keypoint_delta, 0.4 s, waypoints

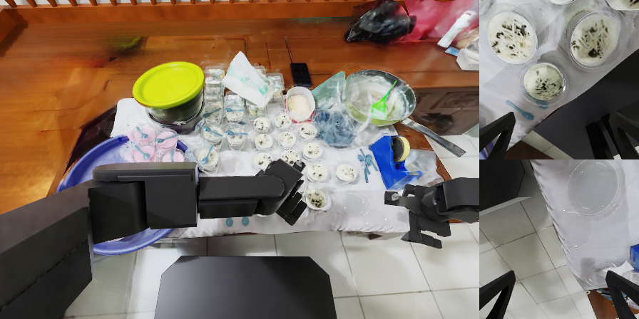R 444 569 144, -1 100 0, 31 1 95, 99. L 93 567 187, 0 100 0, 75 0 -66, 99. Base. Camera 675, 0 87 50, 100 0 0

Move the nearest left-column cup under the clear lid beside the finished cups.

R500500500499500500500500500 L500500500497500503504500497 B520506500
